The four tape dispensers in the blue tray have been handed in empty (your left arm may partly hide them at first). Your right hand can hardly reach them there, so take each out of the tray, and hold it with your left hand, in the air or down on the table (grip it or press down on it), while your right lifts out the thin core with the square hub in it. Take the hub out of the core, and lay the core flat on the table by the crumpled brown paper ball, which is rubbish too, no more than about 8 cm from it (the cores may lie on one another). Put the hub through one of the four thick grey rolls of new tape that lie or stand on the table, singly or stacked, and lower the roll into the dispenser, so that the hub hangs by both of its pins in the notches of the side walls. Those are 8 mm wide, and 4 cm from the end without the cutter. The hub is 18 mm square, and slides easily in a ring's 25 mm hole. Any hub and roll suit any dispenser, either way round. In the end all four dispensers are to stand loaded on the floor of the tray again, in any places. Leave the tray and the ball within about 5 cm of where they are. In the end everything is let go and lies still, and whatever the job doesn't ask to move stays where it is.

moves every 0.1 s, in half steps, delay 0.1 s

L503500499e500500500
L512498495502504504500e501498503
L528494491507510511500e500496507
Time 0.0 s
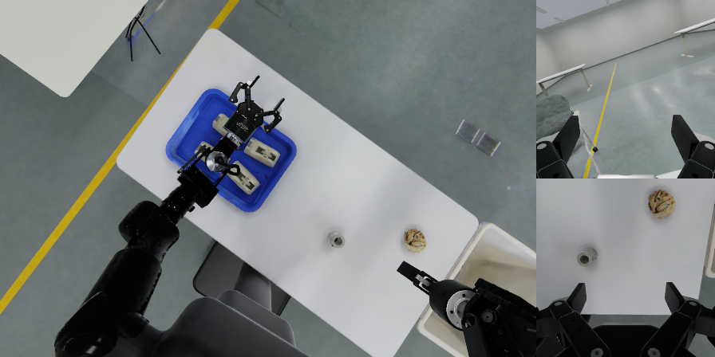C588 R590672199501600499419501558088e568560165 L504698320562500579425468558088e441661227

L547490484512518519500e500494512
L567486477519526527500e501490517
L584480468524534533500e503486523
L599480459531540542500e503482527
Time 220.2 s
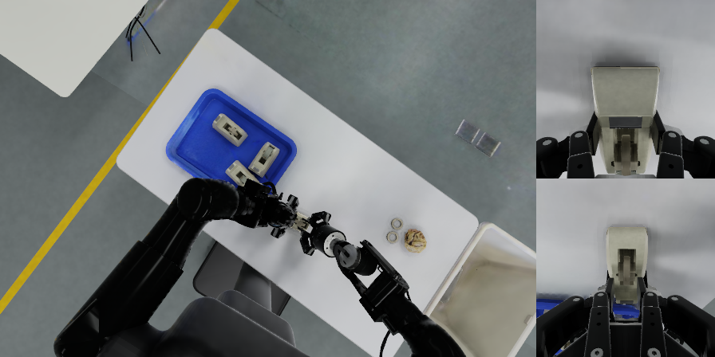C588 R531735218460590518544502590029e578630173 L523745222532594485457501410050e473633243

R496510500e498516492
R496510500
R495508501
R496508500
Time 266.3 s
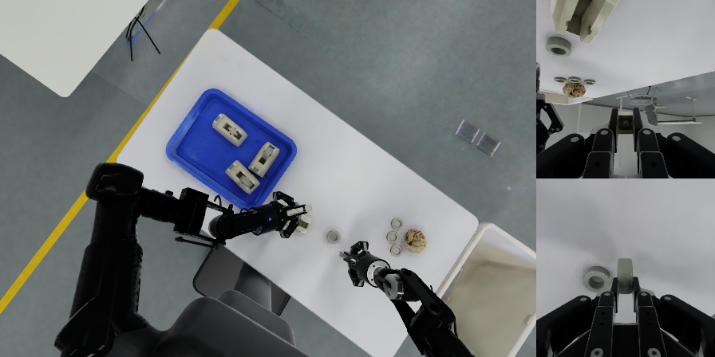C588 R568735193477597502513501599019e591621160 L529713233580557517520500402017e429645243

R502496497
hold
hold
hold
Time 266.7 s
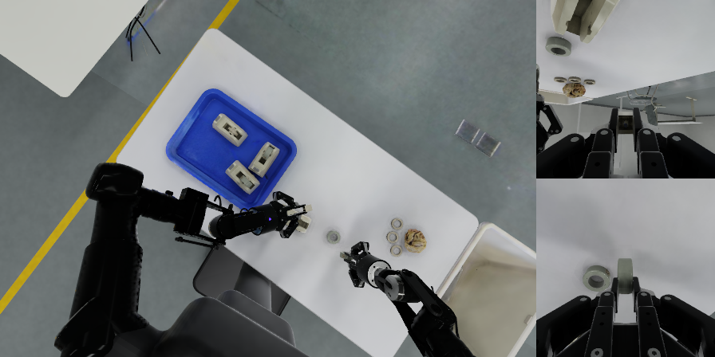C588 R568734193477597502514502599019e591620160 L529713233580557517520500402017e429645243

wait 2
R496500507502502501490e500502500
R483496520506506506490e499502502
R467490541511514509490e497502505
R445480565518522517490e495500509
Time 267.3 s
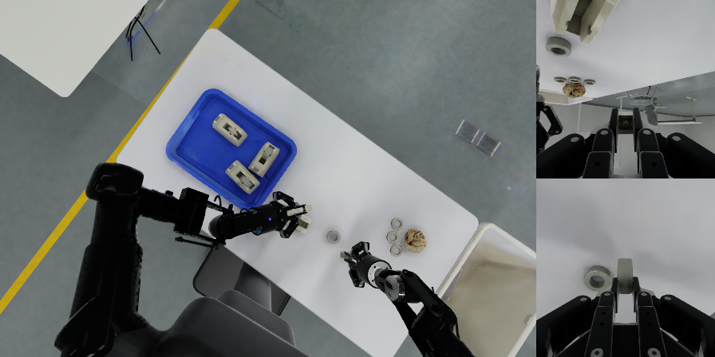C588 R568734194477597503515501599019e592620160 L529713233580557517520500402017e429645243

R425468591523532523490e493500512
R408456615529542529490e492500518
R401442635533552531490e489498522
R400430648535562535490e487498525
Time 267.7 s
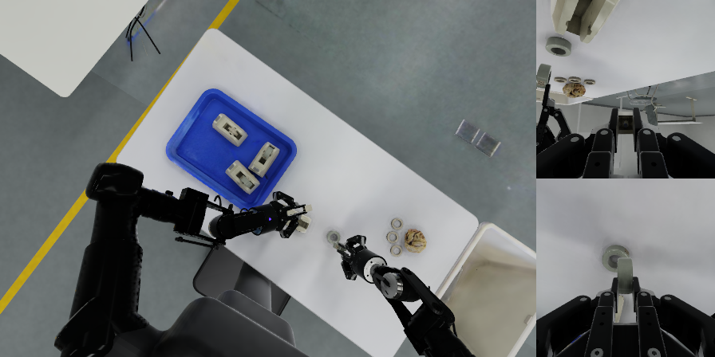C588 R559731204469594516529493596019e591620161 L529713233580557517520500402017e429645243

R405420655533570534490e486496527
R415416654531576535490e484496528
R429414646526582534490e483496529
R445418632520584533490e482496531
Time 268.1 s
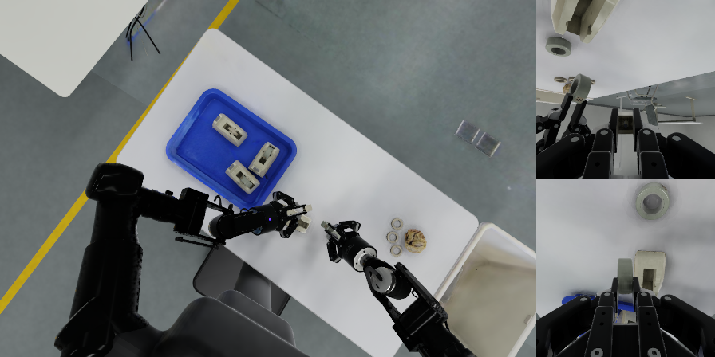C588 R549724219464587535552487585019e590620163 L529713233580557517520500402017e429645243

R459426613513586529490e482494531
R472436590506584525490e482494531
R483448567497582521490e480494530
R491462543490578517490e481494528
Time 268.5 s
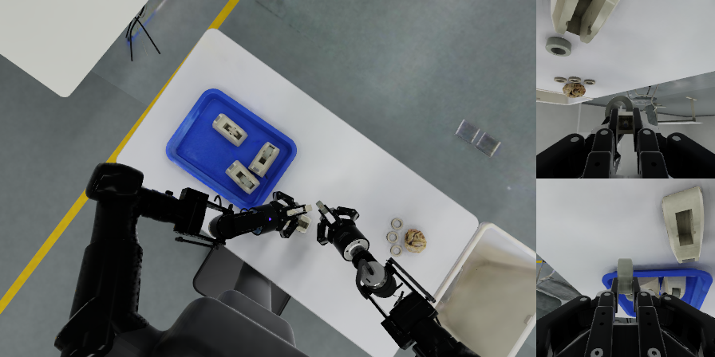C588 R543716232469580552578490562019e588619167 L529713233580557517520500402017e429645243

R494474522485570514490e482494526
R493484503480564509490e483496525
R494490490477554507490e484496523
R495496481478546506490e486496520
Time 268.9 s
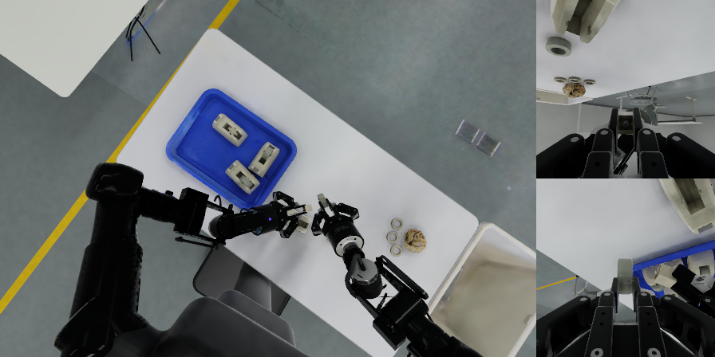C588 R542712235481581556594498535019e586618170 L529713233580557517520500402017e429645243

R495498476479536504490e488496516
R494500478485526502490e490496513
R493500484490518501490e492498509
R494500490493510500490
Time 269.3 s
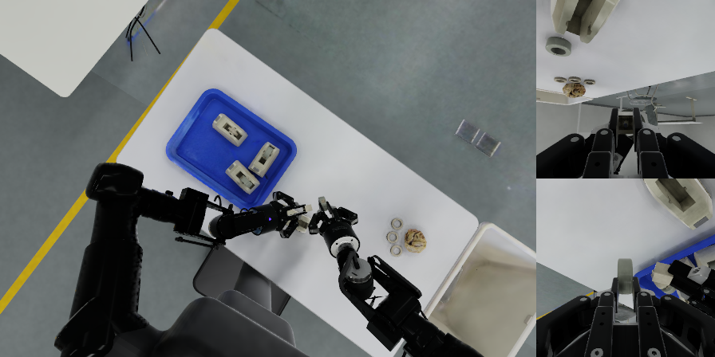C588 R542712233488585552598501522019e585618171 L529713233580557517520500402017e429645243

R494500494496506500490
R494498499
R496498500
R495498501
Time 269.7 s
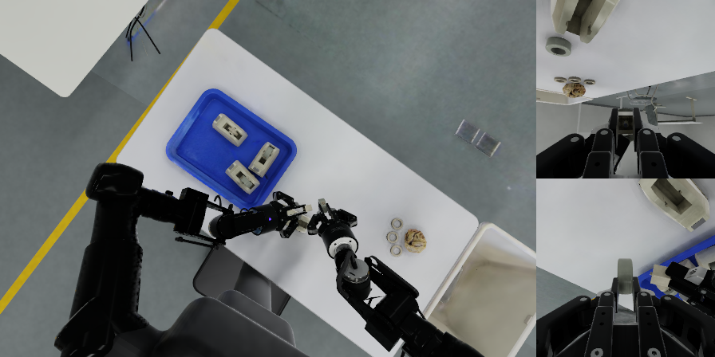C588 R541712232489586550598501519019e584618172 L529713233580557517520500402017e429645243

hold
hold
hold
hold
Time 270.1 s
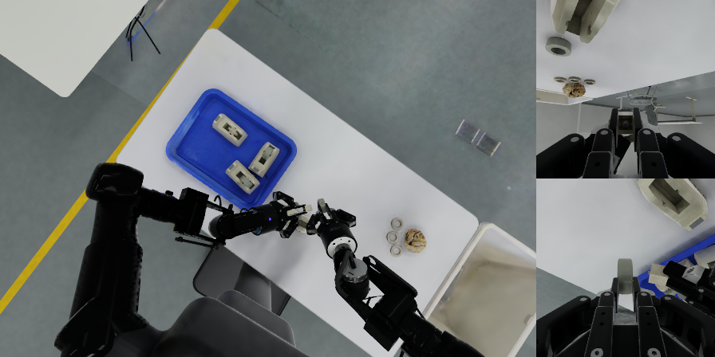C588 R541711232489586550598501519019e584618172 L529713233580557517520500402017e429645243

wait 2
L518500501
L531502502
L536502503
L536500505
